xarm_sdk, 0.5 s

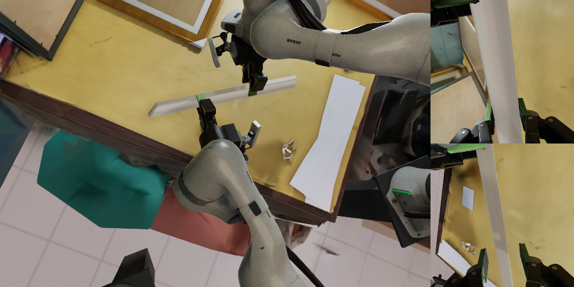R 453 -49 109, -47 5 -88, 88 -11 -47, 49. L 452 93 97, 88 -10 -47, -47 6 -88, 39. Camera 264 288 1014, 7 -21 -98, -34 -93 17
right.set_servo_cartesian([452.7, -49.0, 109.2, -151.9, 0.6, 82.9])
right.set_gripper_position(479)
left.set_servo_cartesian([451.8, 93.1, 97.5, -118.1, 0.2, -96.9])
left.set_gripper_position(375)

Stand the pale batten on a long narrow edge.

right.set_servo_cartesian([446.7, -48.2, 97.9, -152.1, 0.4, 83.0])
right.set_gripper_position(445)
left.set_servo_cartesian([451.6, 93.2, 97.6, -118.1, 0.2, -96.9])
left.set_gripper_position(5)
